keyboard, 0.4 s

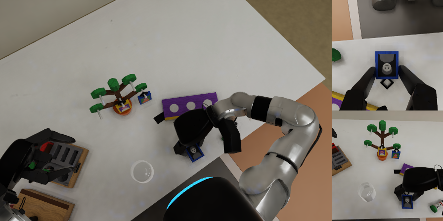R 78 724 117, 11 98 -18, -87 0 -49, 42, tips -4 73 146, 0 131 144, -47 55 75. L -235 543 75, 91 41 8, -4 -11 99, 55, tips 14 70 136, 15 140 133, 55 59 66. Camera 765, -1 95 32, 100 1 0

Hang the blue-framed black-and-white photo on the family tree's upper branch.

R> a61 r53 w46 i21 e1 j16 x7 L> a26 f16 w7 i2 e2 j28 z7
